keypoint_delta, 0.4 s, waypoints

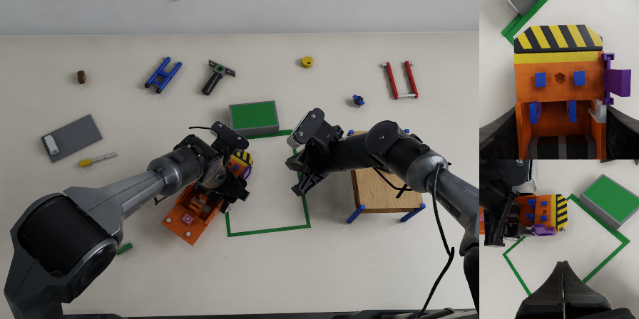R 106 730 316, -56 80 21, 54 16 83, 0. L -44 812 312, 10 97 21, 82 4 -57, 80. Camera 850, 0 91 41, 100 0 0

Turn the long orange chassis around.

R500500500500500500500500500 L510485524469499500565502480
